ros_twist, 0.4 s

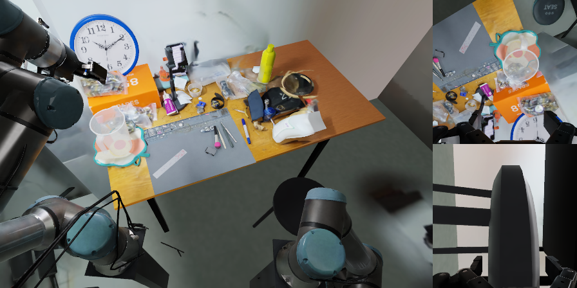R 274 -555 -438, 93 37 0, 0 0 100, 88. L 367 364 432, 48 -1 -88, 2 100 0, 88. Camera -158 -27 927, 56 3 -83, 7 -100 2

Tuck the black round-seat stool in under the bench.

right_twist: {linear: {x: 0.001, y: 0.001, z: 0.006}, angular: {x: 0.01, y: -0.04, z: 0.00}}
right_gripper: {position: 0.031}
left_twist: {linear: {x: 0.000, y: 0.000, z: 0.000}, angular: {x: 0.00, y: 0.00, z: 0.00}}
left_gripper: {position: 0.088}
